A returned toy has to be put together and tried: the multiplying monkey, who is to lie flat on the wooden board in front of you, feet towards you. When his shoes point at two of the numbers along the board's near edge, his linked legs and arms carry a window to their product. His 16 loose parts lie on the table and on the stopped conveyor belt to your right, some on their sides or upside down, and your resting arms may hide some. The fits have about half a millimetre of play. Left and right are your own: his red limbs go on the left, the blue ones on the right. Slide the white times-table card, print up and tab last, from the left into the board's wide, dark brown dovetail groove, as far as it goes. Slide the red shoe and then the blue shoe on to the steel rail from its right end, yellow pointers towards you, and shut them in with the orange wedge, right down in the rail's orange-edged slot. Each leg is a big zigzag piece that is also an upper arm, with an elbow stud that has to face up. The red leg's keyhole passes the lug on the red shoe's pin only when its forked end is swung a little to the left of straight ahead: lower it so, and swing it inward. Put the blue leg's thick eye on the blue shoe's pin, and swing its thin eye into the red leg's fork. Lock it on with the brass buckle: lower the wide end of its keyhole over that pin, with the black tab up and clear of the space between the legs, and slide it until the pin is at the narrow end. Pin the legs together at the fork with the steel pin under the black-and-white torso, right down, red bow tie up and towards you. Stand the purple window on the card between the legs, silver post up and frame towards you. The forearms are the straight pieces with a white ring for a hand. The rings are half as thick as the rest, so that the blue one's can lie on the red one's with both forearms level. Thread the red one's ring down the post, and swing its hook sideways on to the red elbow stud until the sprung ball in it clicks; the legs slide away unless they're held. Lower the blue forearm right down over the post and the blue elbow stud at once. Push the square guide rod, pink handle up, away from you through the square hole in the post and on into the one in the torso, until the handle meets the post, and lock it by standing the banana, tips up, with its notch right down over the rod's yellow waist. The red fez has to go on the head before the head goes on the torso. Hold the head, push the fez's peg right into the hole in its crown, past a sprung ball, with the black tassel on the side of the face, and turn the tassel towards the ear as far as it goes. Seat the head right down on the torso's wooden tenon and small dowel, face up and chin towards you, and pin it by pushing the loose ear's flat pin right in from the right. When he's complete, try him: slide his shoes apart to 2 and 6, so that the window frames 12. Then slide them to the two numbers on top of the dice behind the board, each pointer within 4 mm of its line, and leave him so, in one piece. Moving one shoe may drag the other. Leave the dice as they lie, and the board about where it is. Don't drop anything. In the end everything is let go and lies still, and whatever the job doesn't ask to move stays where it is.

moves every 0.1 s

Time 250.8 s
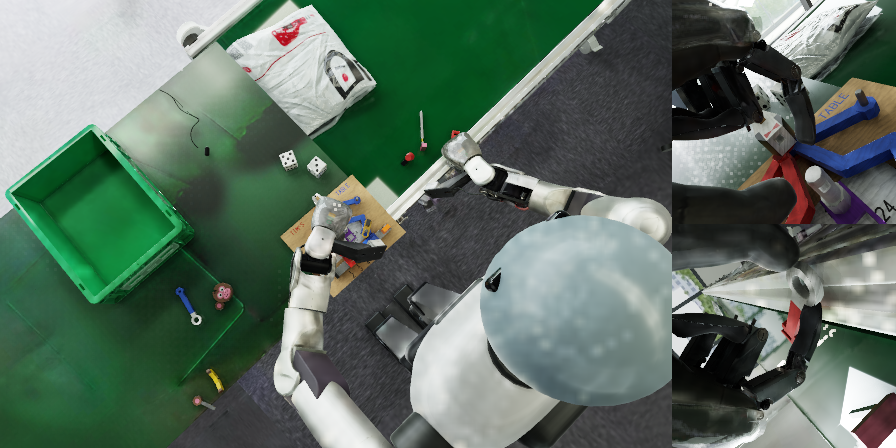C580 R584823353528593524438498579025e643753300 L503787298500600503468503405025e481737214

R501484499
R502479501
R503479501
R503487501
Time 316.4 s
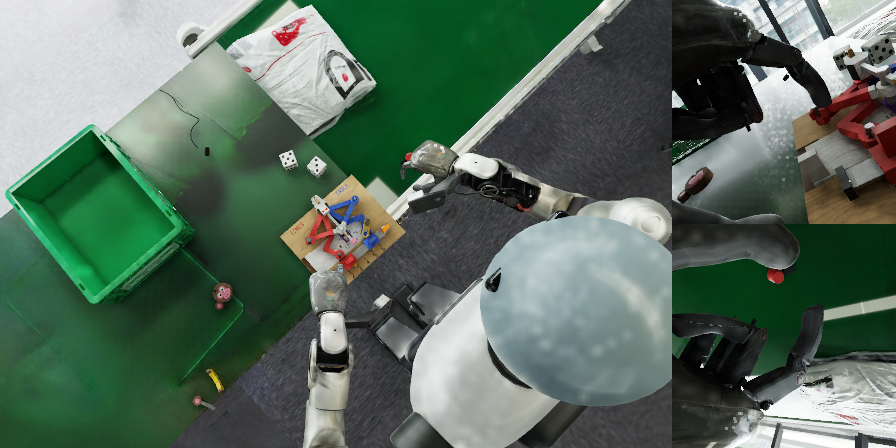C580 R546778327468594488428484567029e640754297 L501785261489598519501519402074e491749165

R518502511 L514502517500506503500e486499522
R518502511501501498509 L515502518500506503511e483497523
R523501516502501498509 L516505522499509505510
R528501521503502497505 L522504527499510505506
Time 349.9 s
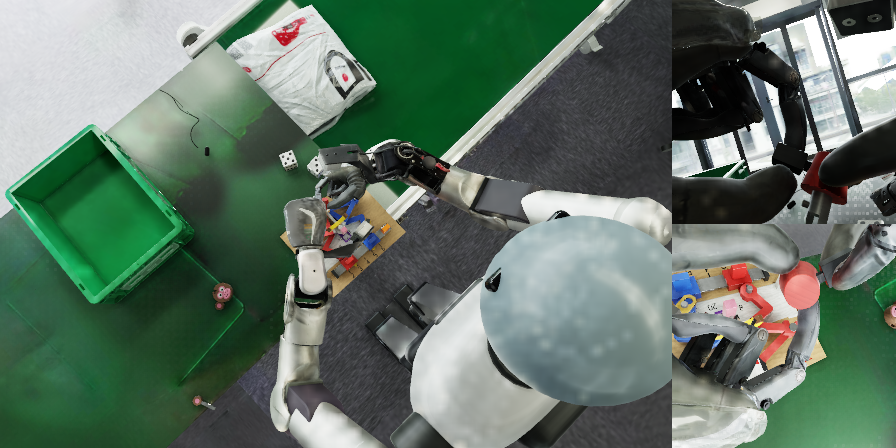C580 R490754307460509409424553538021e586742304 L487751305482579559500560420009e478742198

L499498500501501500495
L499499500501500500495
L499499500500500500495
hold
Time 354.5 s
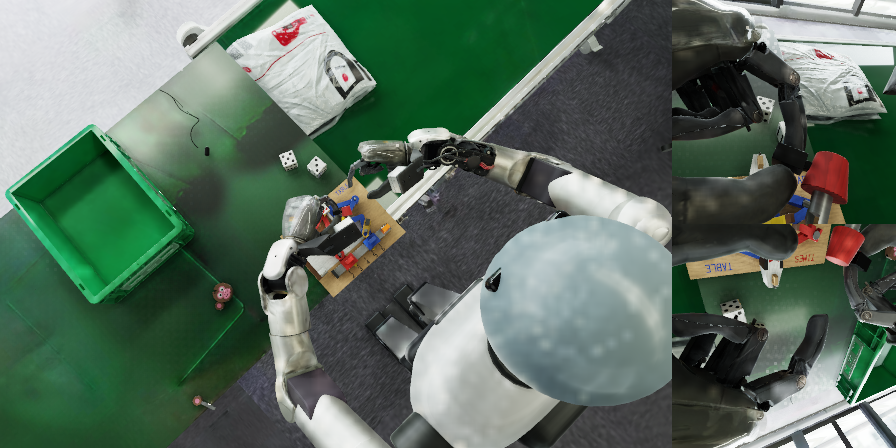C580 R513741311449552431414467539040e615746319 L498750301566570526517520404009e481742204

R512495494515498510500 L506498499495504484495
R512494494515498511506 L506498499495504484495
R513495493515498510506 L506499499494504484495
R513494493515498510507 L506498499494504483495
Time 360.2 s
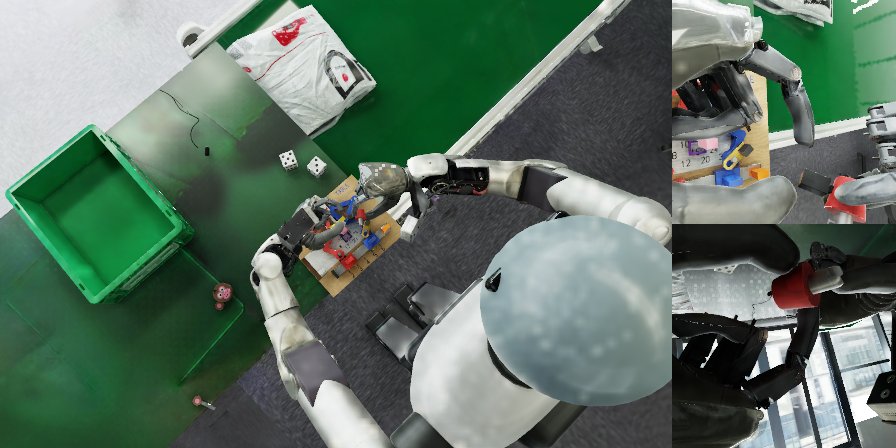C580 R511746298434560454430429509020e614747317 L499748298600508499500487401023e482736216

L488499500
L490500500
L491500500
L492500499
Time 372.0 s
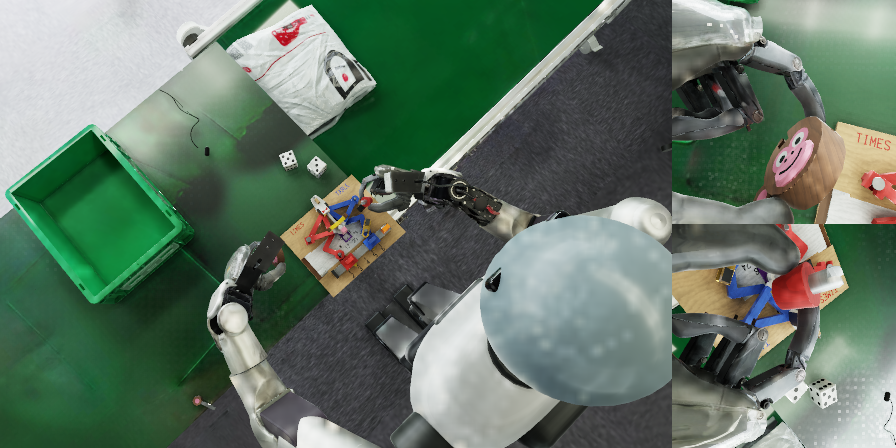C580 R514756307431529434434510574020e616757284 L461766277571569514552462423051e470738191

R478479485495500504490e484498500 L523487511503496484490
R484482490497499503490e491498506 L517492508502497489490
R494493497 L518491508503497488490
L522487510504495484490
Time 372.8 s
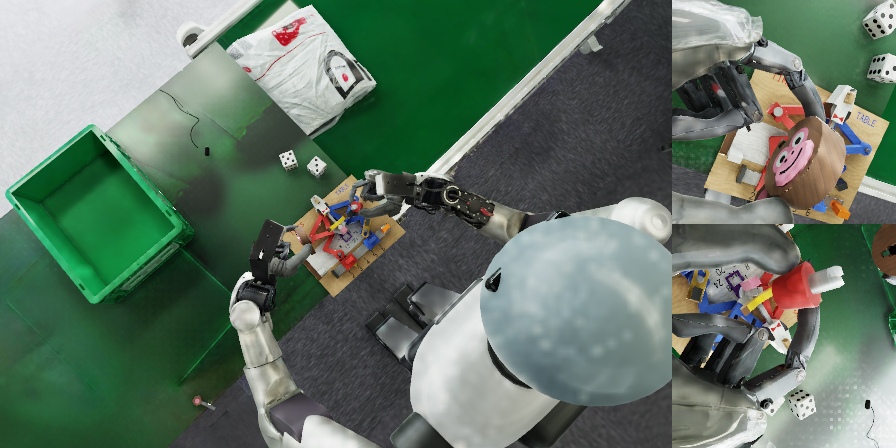C580 R509750304430524433433511573020e613757286 L478753287591528531541448425051e473740191

R501501502 L527485512503495482490e505504499
L527486511503496483490
L527486512504495482490
L528485512504495481490
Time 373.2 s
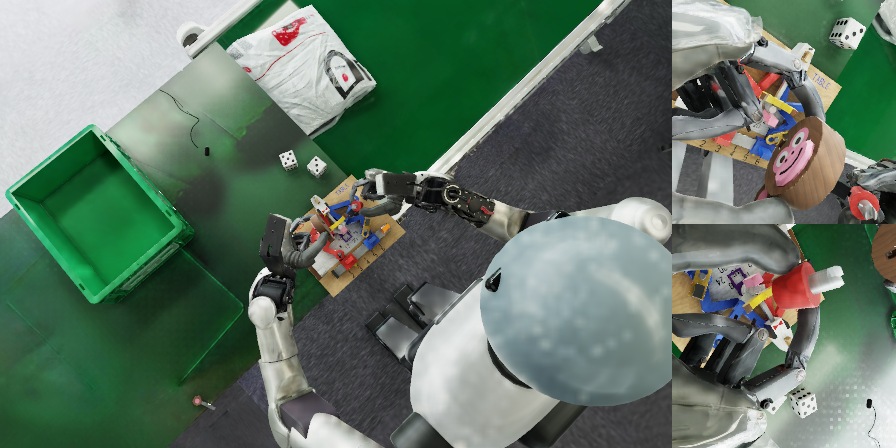C580 R509750304430524433433511573020e613757287 L488746292592502539533443425051e477743191

L525486511504496483490e506504501
L521488509503496486490e500500500
Re504500508 L516492506501497490490
Re504500508 L510495504501499494490
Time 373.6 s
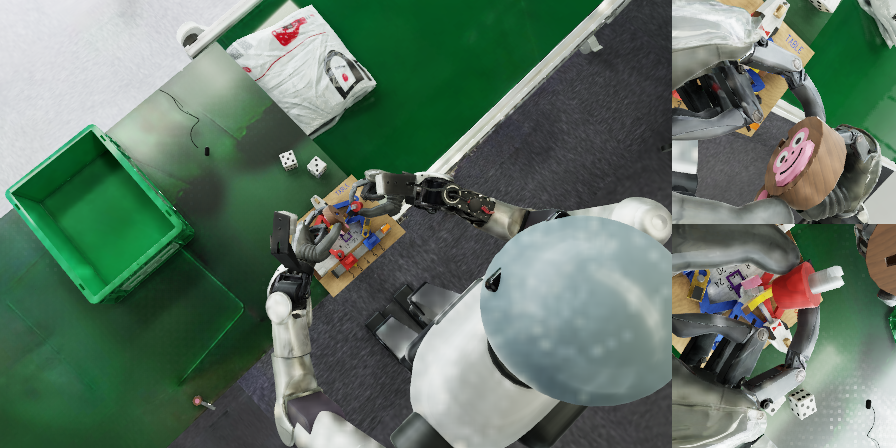C580 R509750304430524433433511573020e614756288 L496741295589483543526440424051e480745192

L509497503501499494490
L509496504502498494490e493496500
L510496504502499494490e489494500
L506498502500500497490
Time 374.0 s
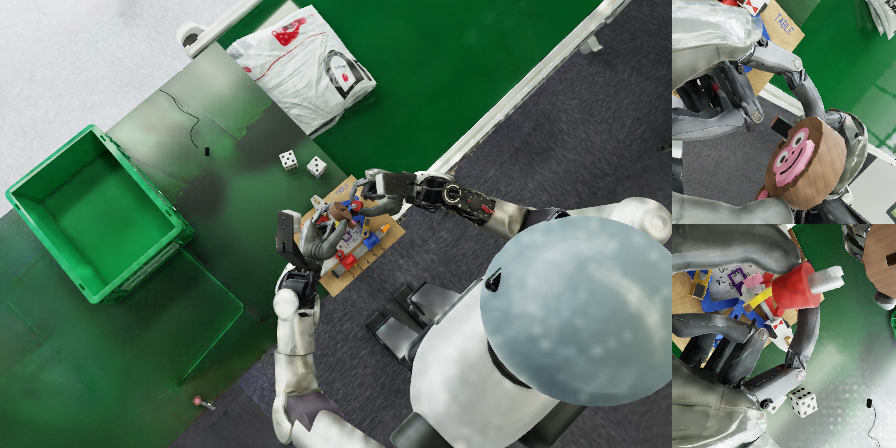C580 R509750304430524433433511573020e614756289 L499740297586475545522440423051e479744192

L505497502500499497490
L506497502501499497490
L506498502501499496490e493495501
L505498503501499496490e491494501
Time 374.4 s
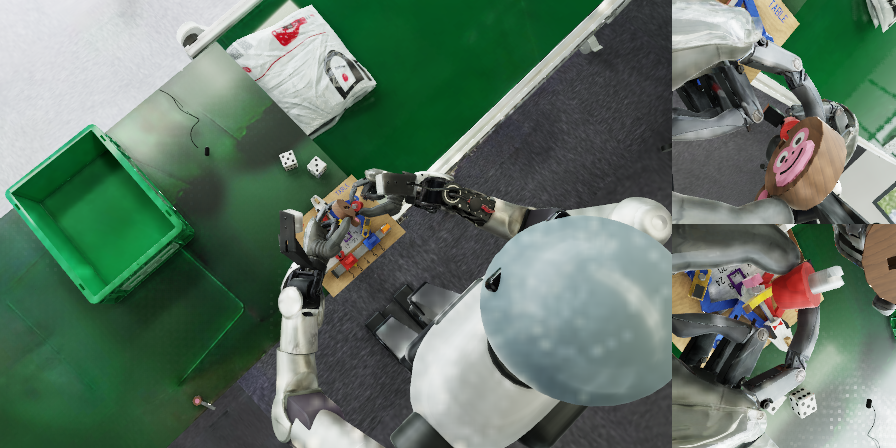C580 R509750304430524433433511573020e614756289 L501738297584470546520439423051e478743193

L504498502500500499490
Re502500506 L503499501
Re502500506 L502500500
hold
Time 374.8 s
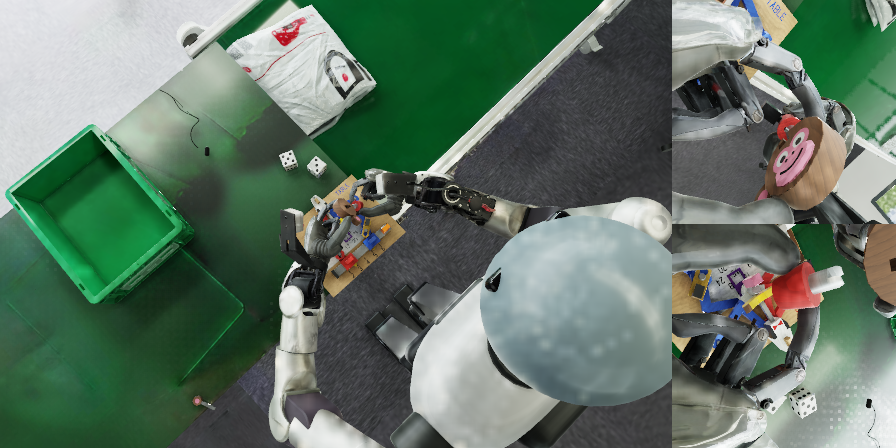C580 R509750304430524433433511573020e615756290 L501738298583469546520439423051e477743193

hold
hold
R497498497499500502490
R495496495498500504490
R496497496499500503490
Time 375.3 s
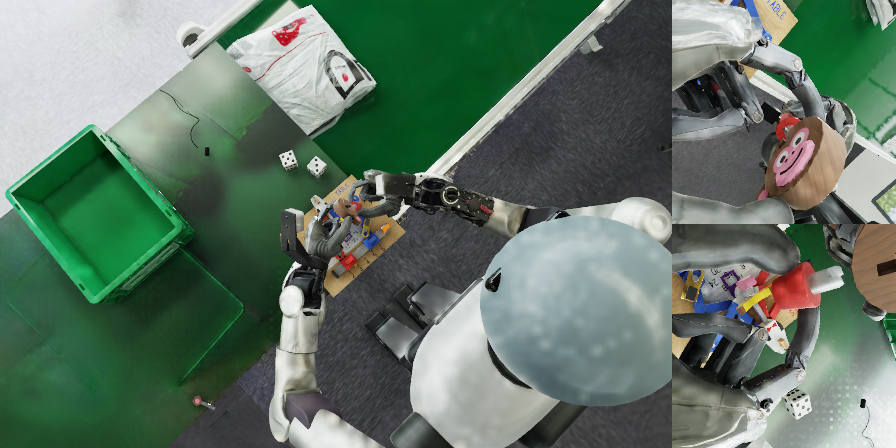C580 R508750303430522432433510573020e614756290 L501738298584469546520439423051e477743193

R498499498
R499498499
R498496498
R497494498
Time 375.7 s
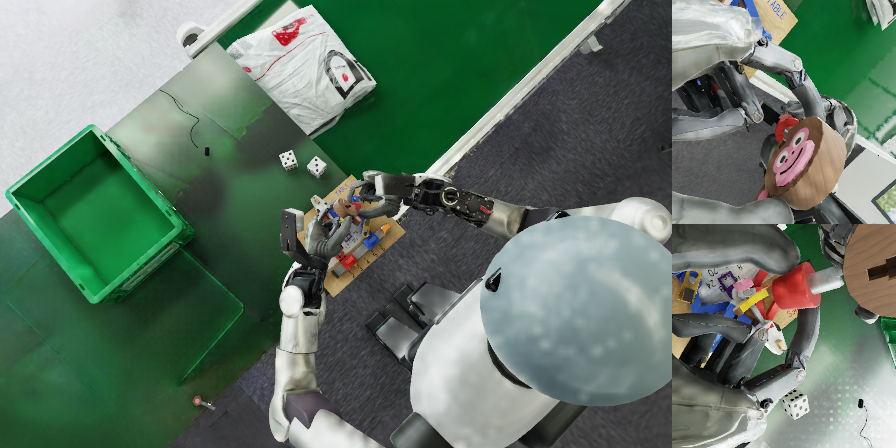C580 R508749303429522432433510573020e613756290 L501738298584469546520439423051e477743193

R496494497
R496492497
R495491497
R496492497e498499507
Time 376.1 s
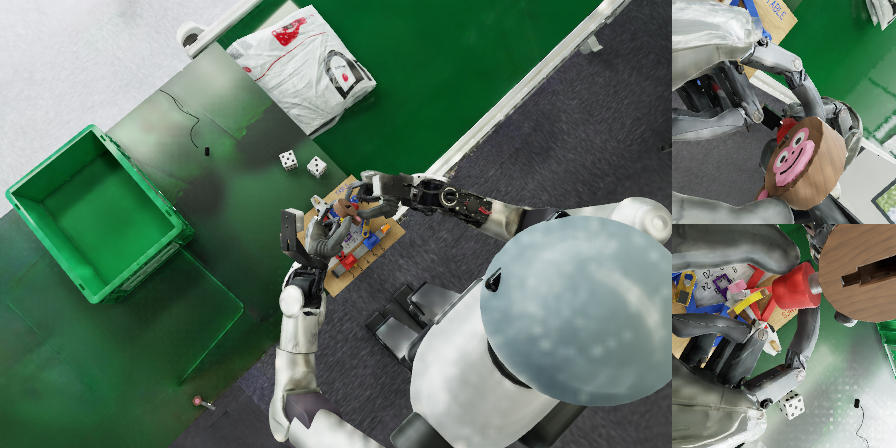C580 R506746302429521433433510573020e612756290 L501738298583469546520439423051e477743193

R497494497e499499507
R499497499
hold
hold
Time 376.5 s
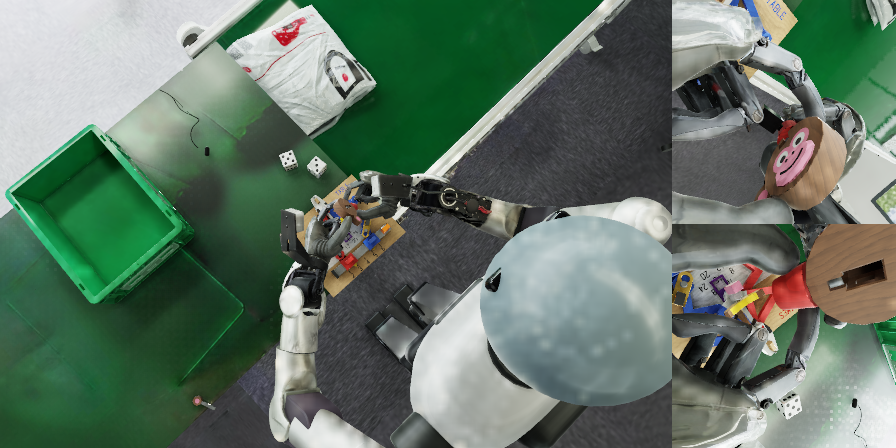C580 R506745301429522433433510574020e612756292 L501738298583469546520439423051e477742194

hold
R500499499496494498490 L500500501503506502490
R500499499493488496490 L500500501507512504490
R499498501494486496490 L499500502508513505490
R499498501494486496490 L499500503507513505490
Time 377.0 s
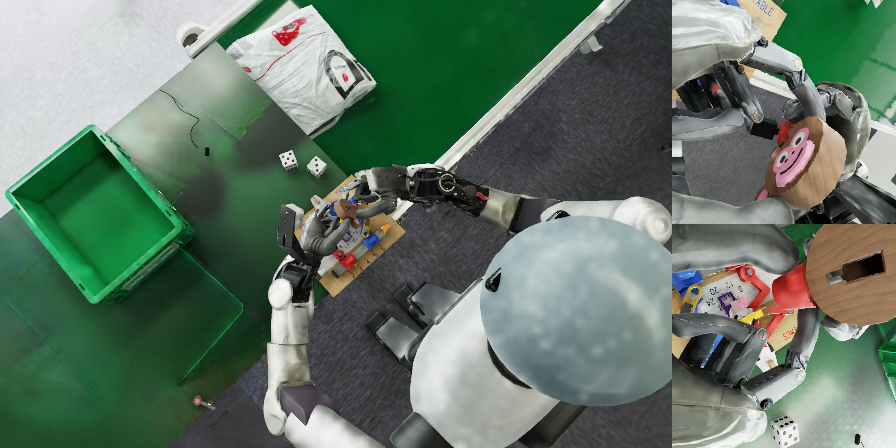C580 R506745301443518420423520560020e609754297 L501738298591470529509448415051e475740198

R500498501493486496490 L499500503507514505490
R500497501493486496490 L499499503508514505490
R499497502493486496490 L498499504508513506490
R499497502493487496490e490487527 L498499505507513506490
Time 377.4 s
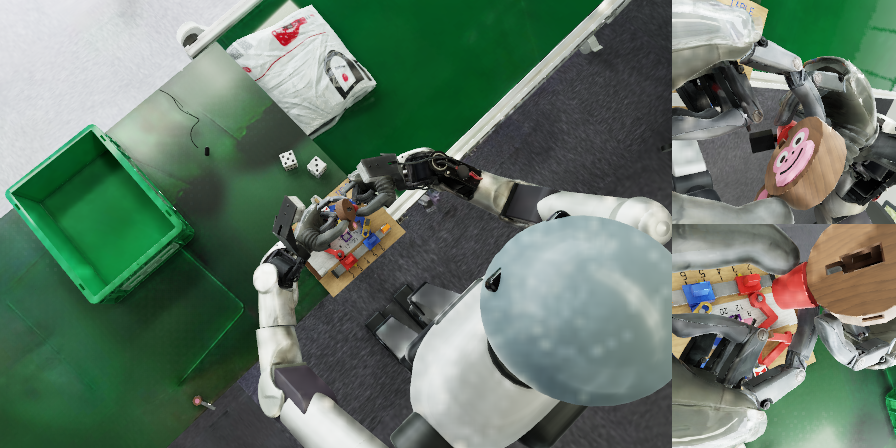C580 R506745301462511408414532540020e605751305 L501738298596474506494458409051e473734208

R499497502493487496490e490485529 L498499505507513506490
R500498502494486495490 L499499505508513506490
R499498502497492497490 L499499504504507503490
R498497501 L499498504
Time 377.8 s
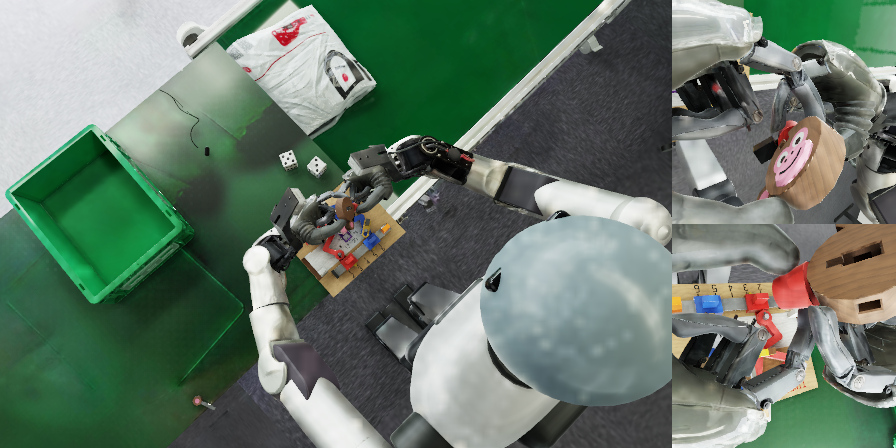C580 R506745302475506403412539525020e602746313 L500738299597480490484465408051e474728218

hold
R500499498
R500499498
R500499498
R500499498
R500499498
R500499498
R500499498
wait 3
R500499498499499501521
R500499498499499501521
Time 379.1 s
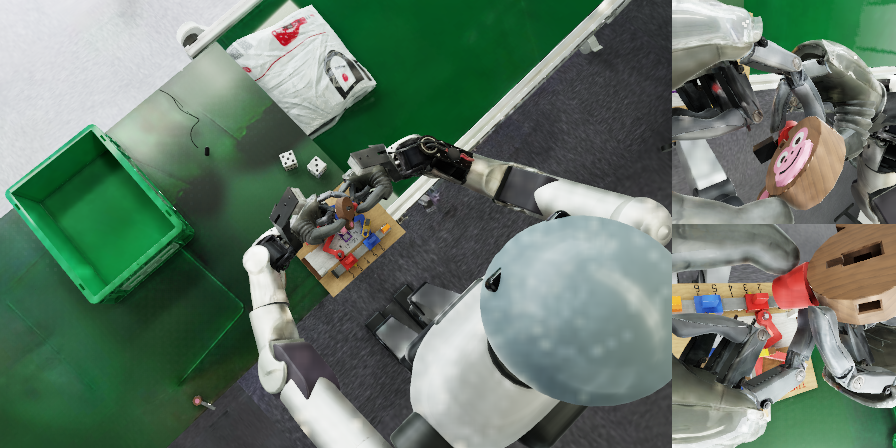C580 R506745301476505403411538524025e601746313 L500738299597480490483464408051e474728218

R500499499500500500512
R500501503
R500502503
R501503502
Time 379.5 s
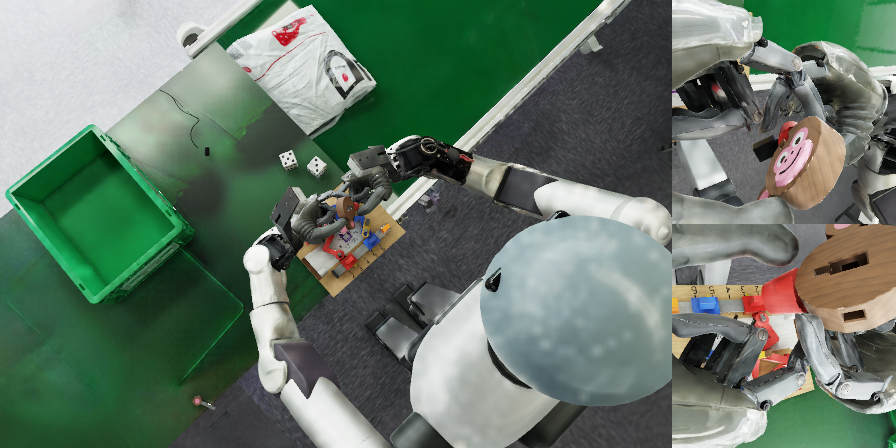C580 R506744301476506403411538524032e601746313 L501738299597480490483464408051e474728219

R501502502
R503500512
R505499521
R503499517
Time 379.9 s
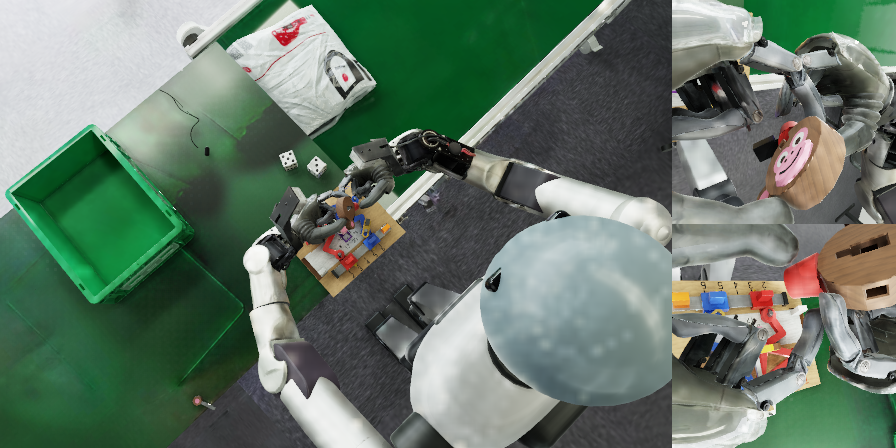C580 R508745306476506403411539525032e602745315 L501738299597480490483464408051e474728219

R503498514e504491518
R503498514e505489520
R504500518
R503499513
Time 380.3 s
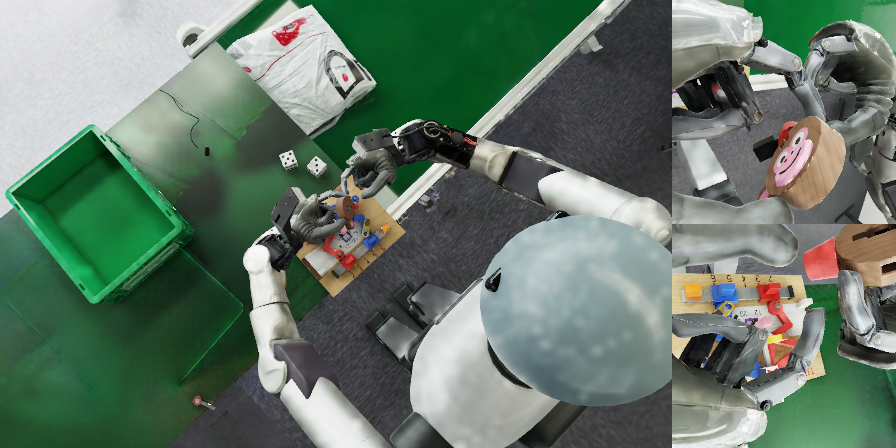C580 R509744311476506403411539525032e604742321 L500738299597480490483464408051e474728219

R502499509
R501499508
R501498507e503492512
R502498507e503491513
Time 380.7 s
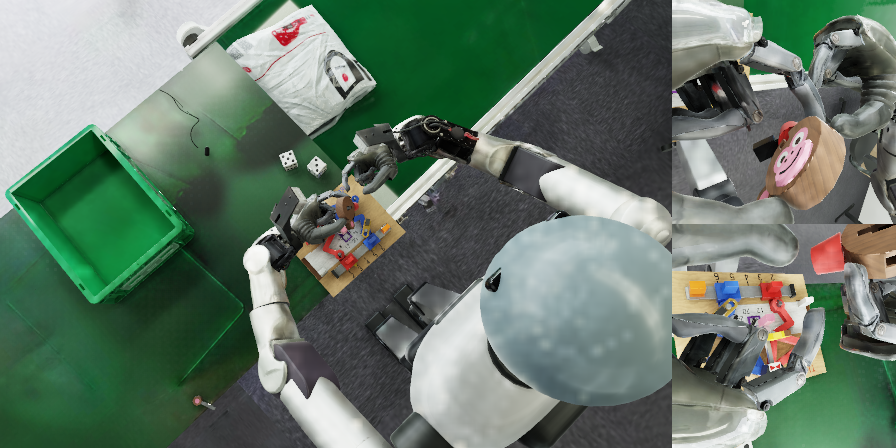C580 R510744314476505403411539524032e604740324 L500738299597480490483464408051e474728219

R502500509
R501500507
R500499503
hold
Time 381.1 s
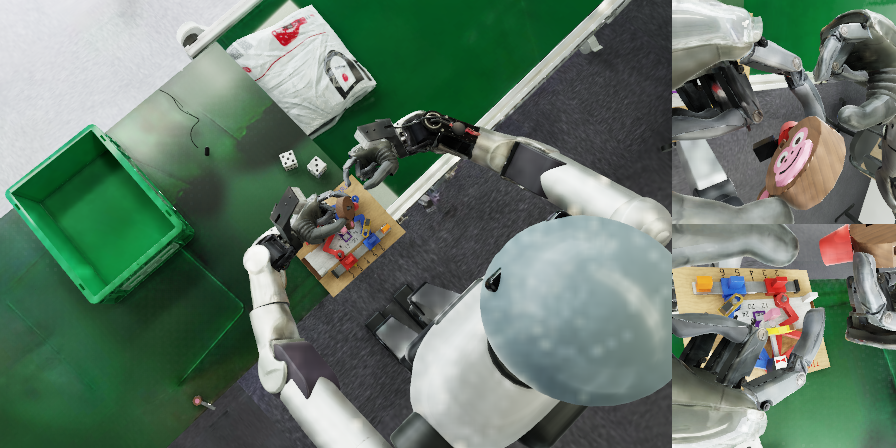C580 R510744316475506403411539525032e605739326 L500738299597480490483464408051e474728219

hold
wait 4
R512506506507501499500 L498505502502502508490
R524512513515503497500 L496510504504503516490
R530517518517505496500 L496510507505503518490
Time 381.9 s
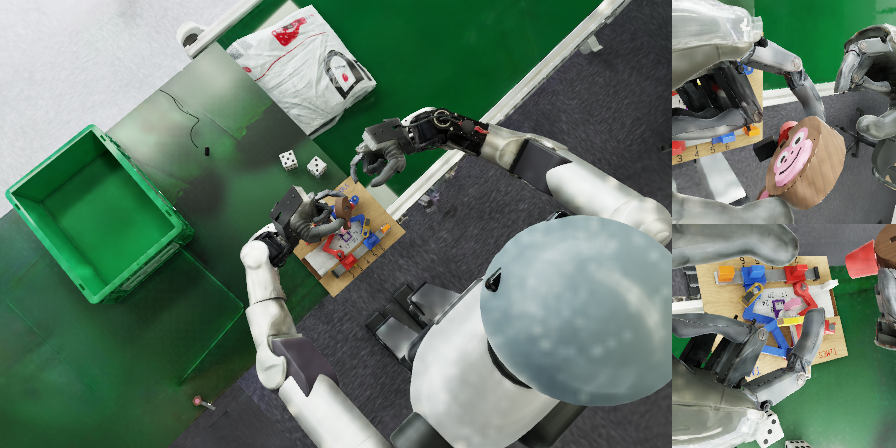C580 R516746319473519406413536532032e611738328 L499741300599495487486466407051e474725222

R531517518517504496500 L496511507505504518490
R531517517517504495500e536493513 L496511506505504518490
R530516518517505496500e536491513 L497510507504504519490
R531516518518504496500 L496511506504504519490
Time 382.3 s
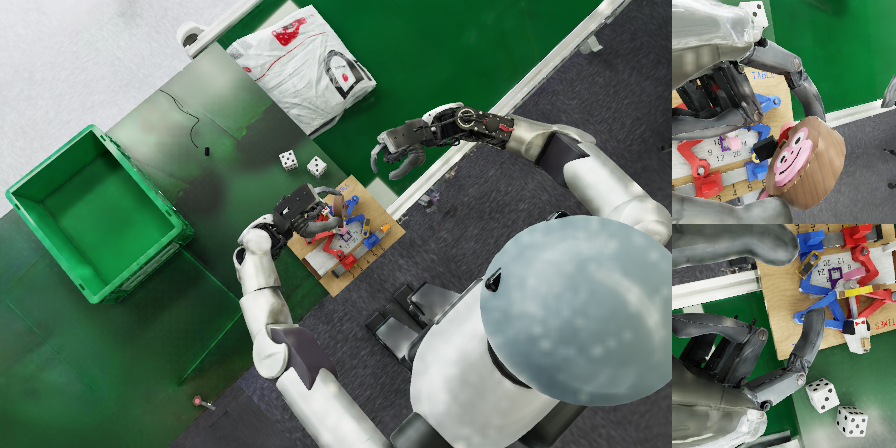C580 R527753326470544415417531546032e625736332 L497747302596523483490469405051e473719227

R531516517517504496500 L497510506505504518490
R530517516517504496505 L496511506505504518490
R530516516517504496505 L497512506505504518490
R530515516517504496506 L497512507505503519490
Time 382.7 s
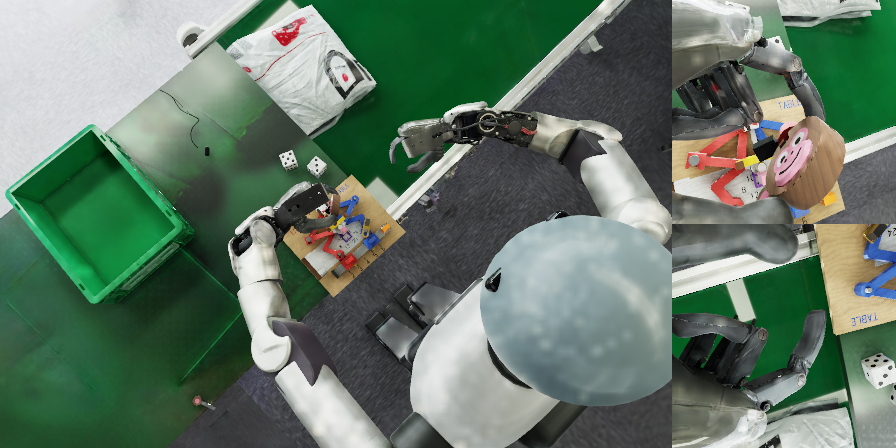C580 R539759332468566431421522557035e637733333 L495752305585549481493474404051e473714229

R531516516517504496505 L497511506504504519490
R531516516517504496505 L496511505504504518490
R531516516517504495500 L497511506505504518490
R530515515517504495506 L497512505505504519490
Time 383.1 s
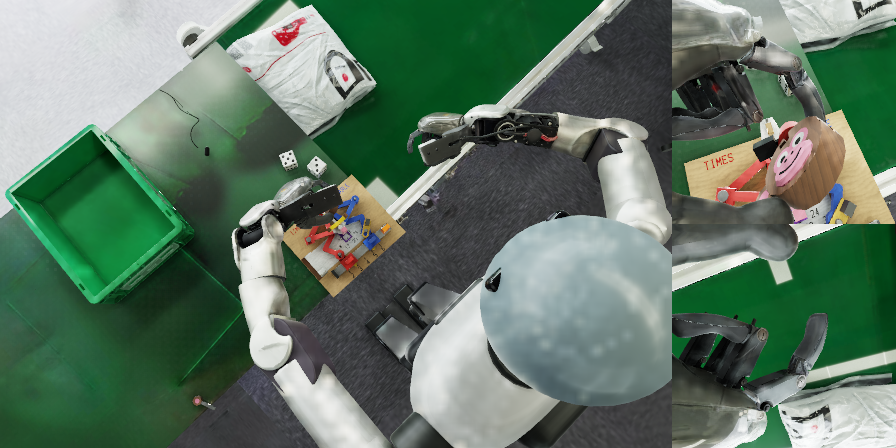C580 R551765339469583453426510566040e649730332 L493757307568571481495479402051e472713230

R530516515517504496505 L496512505505504519490e503505500
R531517514516504496508 L496513505504504518490e504507500
R532517513516504495507 L500512506504504516490
R531517513516504495508 L500513506505504517490
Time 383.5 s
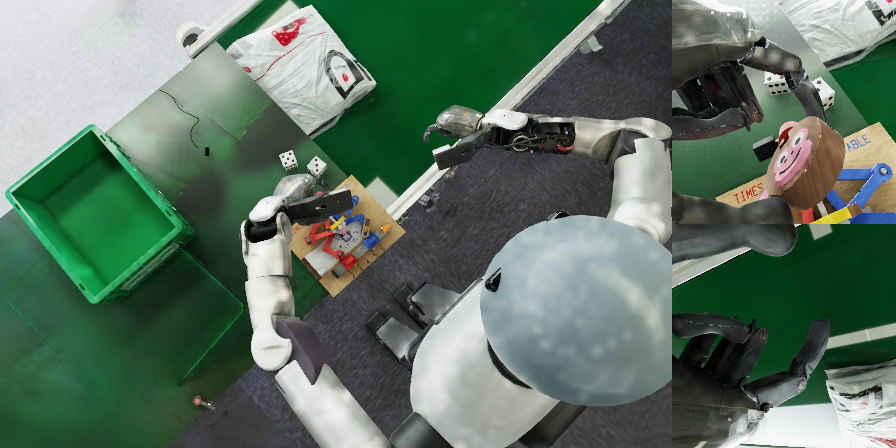C580 R562771346472593477430496572047e658726331 L491762309544588484495484401051e473714230

R531517513516504496506 L498512505505504518490
R531517513517504496508 L497513504504504518490
R531517513516504495507 L497513505504504518490
R519511506508502497500 L497513505505504518490e507511499
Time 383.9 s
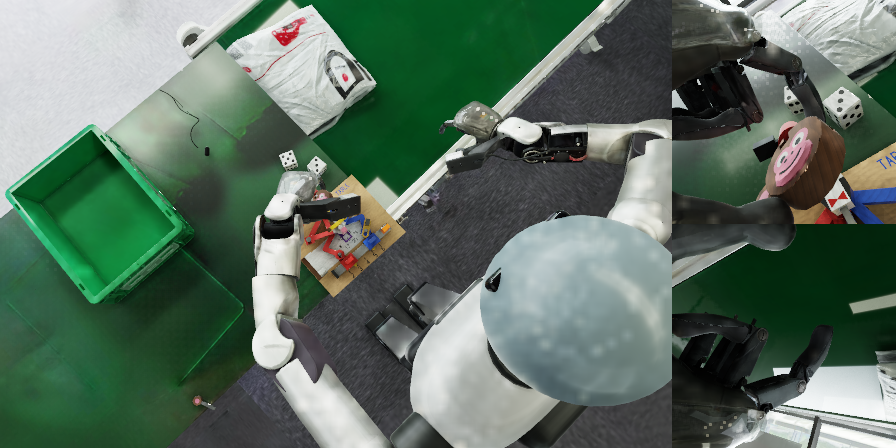C580 R573777352476597501434483573054e664722329 L488767312517598488493489401051e474714230

R507505500 L499512506505504518490e508513499
L501514505504504516490
L501513505505505517490
L499514505505504518490
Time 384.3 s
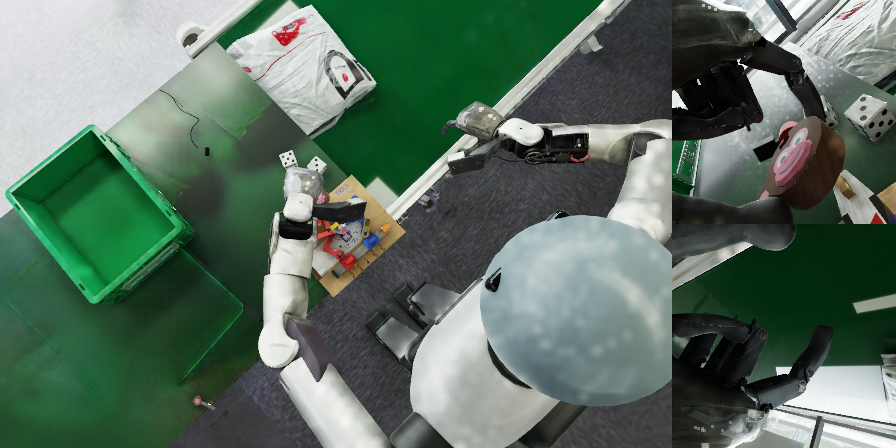C580 R574778352476597501434483573054e665722328 L486772314491599495491494401051e476718230

Re501505495 L499515504504504518490e512513500
Re501506494 L500515505504504518490e514516500
R500502497 L504515504504503514490
L503510503503503509490
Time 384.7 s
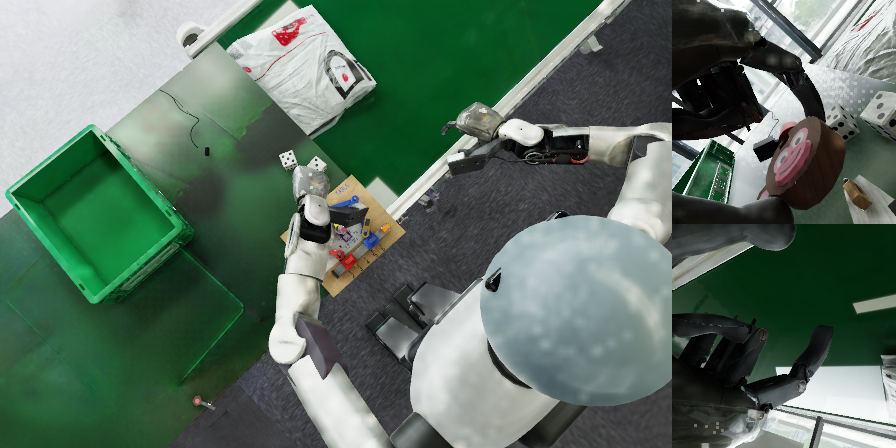C580 R575778352476597501434483573054e665723327 L485777316467594502487498401051e480722230

L502509500501502504490
L502509500
L502510500e511510499
L502508500500500501490e511511499
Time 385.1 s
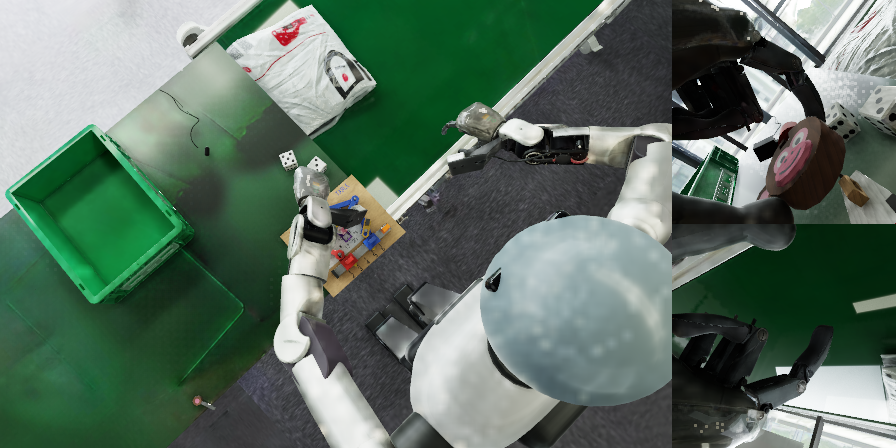C580 R575778352476597501434483573054e665724327 L484780316464593504486498401051e482724230

Re501506494 L505509499
Re501507493 L504507500
R500502498 L502506500500501501490
L502505500
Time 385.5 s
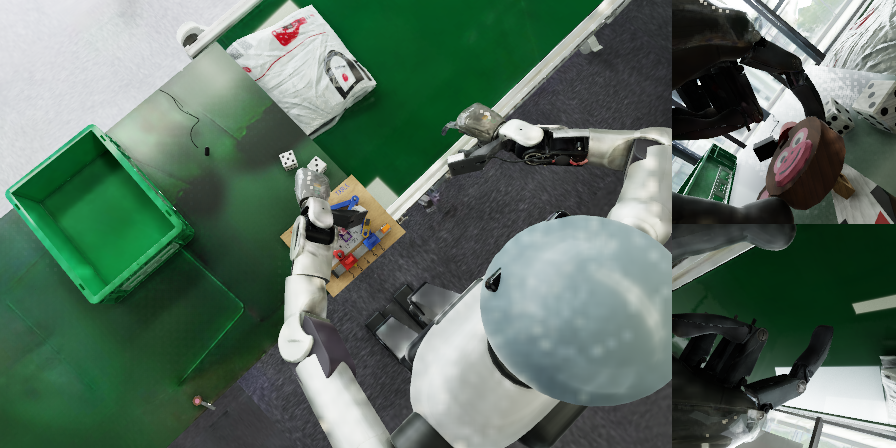C580 R575778352476597501434483573054e665725325 L484782316463593503486498401051e484725230

R500499502 L503504499
R500499502 L503502500
L503502500
L502501500
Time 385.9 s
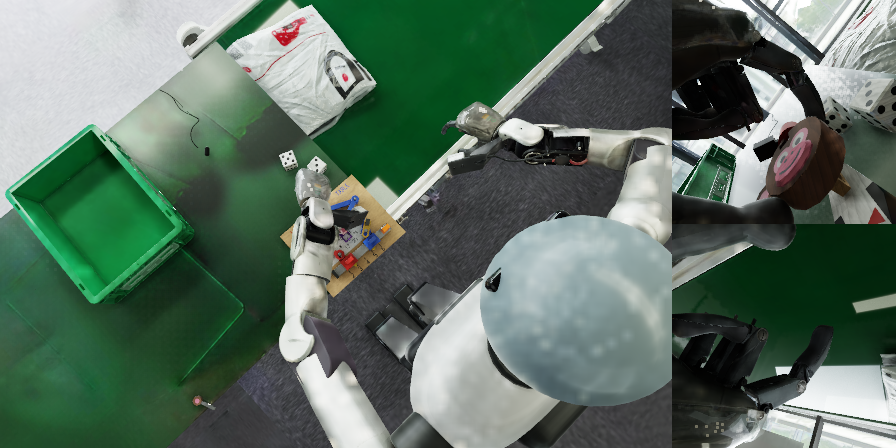C580 R574778352476597501434483573054e665725325 L485783316463593503486498401051e485725231

L502501500
hold
hold
hold
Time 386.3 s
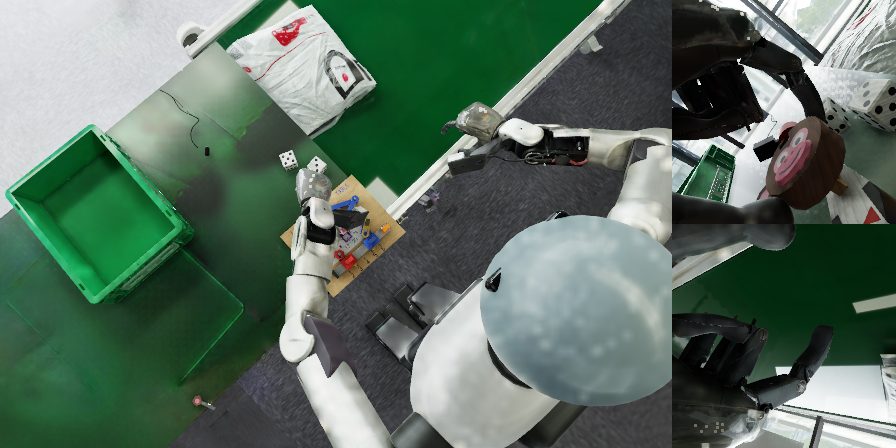C580 R575778352476597501434483573054e665725325 L485783316463593503485498401051e485725231

hold
L500503499501500501490
L500506499502501502490
L500505498
L499502498
